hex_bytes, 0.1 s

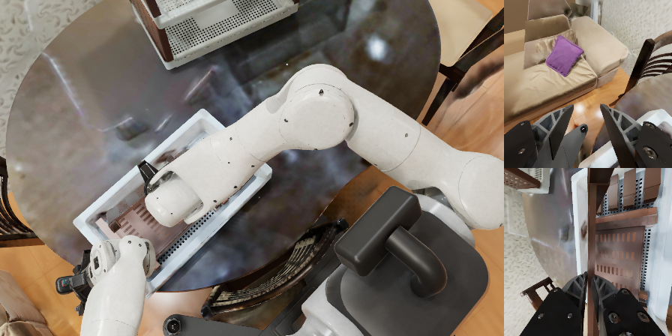R -229 1005 353, -36 85 39, 58 53 -62, 3. L -380 1034 108, -60 78 -17, -27 0 96, 43. Camera 1209, 0 93 37, 100 0 0

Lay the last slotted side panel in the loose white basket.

804820838800800800FFF800800800800800800745
